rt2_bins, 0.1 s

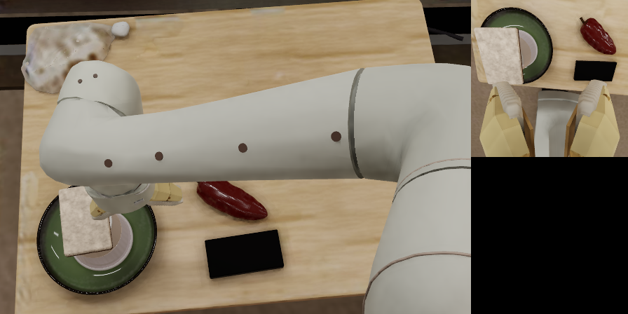R 437 134 227, 0 0 -100, 12 -99 0, 99. Camera 159 15 1083, 37 -2 -93, -6 -100 0

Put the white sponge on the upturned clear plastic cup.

1 128 128 128 128 128 128 85
